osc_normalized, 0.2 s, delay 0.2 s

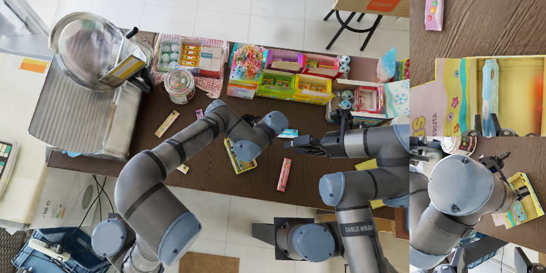R 286 -247 340, 9 70 -70, -8 -70 -71, 59. L 331 -103 52, -13 33 -94, 34 -87 -35, 14. Camera 66 6 1203, 28 2 -96, 3 -100 -1

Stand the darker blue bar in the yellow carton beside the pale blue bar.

[0.000, 0.000, 0.000, 0.000, 0.000, 0.000, -0.34, 0.024, -0.063, 0.215, -0.173, -0.055, -0.016, 0.28]
